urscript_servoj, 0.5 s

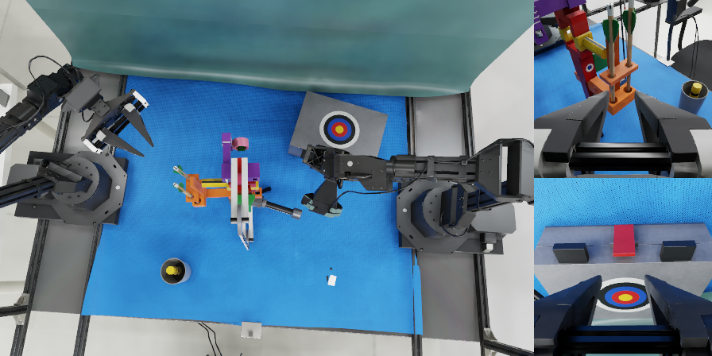R joints -6 -3 32 -21 63 -72, 101 -176 124, 33 -8 -94, 24 97 1, 40. L joints 70 -30 52 109 -101 -61, 47 248 287, -58 -78 -23, -79 61 -6, 23. Camera -195 -21 1047, 25 1 -97, 8 -100 1
servoj([-0.1047, -0.0546, 0.5530, -0.3674, 1.1011, -1.2643]) # right
rq_move(102) # right
servoj([1.2243, -0.5196, 0.9104, 1.9101, -1.7625, -1.0637]) # left
rq_move(167) # left

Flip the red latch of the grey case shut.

servoj([-0.0890, -0.0534, 0.5476, -0.3655, 1.1028, -1.2684]) # right
rq_move(101) # right
rq_move(164) # left
